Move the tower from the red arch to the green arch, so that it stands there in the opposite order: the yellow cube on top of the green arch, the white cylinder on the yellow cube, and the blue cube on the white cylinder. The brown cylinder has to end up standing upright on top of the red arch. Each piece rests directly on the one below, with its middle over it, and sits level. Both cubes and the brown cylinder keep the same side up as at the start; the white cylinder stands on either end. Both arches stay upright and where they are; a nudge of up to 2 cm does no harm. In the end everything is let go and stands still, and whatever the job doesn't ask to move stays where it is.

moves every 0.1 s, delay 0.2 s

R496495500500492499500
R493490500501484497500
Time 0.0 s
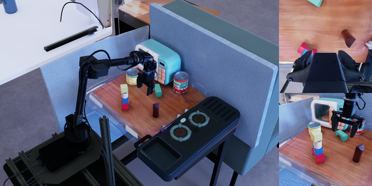C542 R510738515492600498436497577056

R490487501501481496500
R485485504502480496500
R480486509503479496500
R477487510502479496500
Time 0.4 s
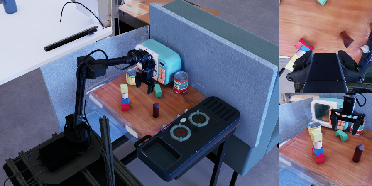C542 R509735514496600498423498564056

R474489510501478497500
R472490510501478499500
R473494509501478499500
R476496509501479499500
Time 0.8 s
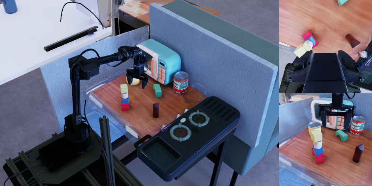C542 R501731517499600499408500540056

R478498509500479500500
R481500508500480499500
R487500505500487499500
R488501504501487500500
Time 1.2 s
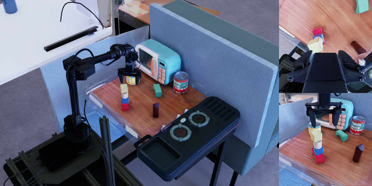C542 R493730519499600499401499514056

R489503505501485500500
R489503505501486499500
R491504505501488499500
R493505505501489499500
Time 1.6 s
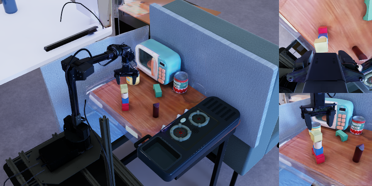C542 R490731519499600498400499497056

R495506505501490499500
R495506504501492499500
R496502503501495499500
R496501502500497500500
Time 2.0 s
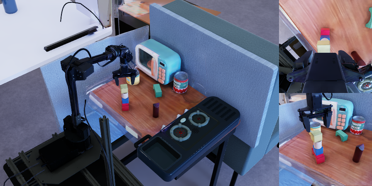C542 R489732520499600499401499486056

R496500503501497499500
R496500503
R497500502
R498500502
